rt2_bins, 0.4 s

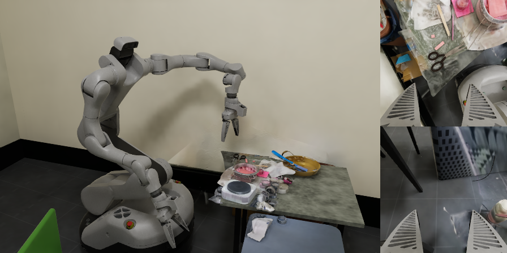R 429 -217 -214, 51 1 -86, 1 -100 -1, 119. L 453 327 121, 0 0 -100, -28 -96 0, 119. Base. Camera 1098 -1363 842, -44 83 -34, 88 47 0

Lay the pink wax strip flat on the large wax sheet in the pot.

0 128 128 128 128 128 128 2 128 128 128 128 128 128 3 144 128 128
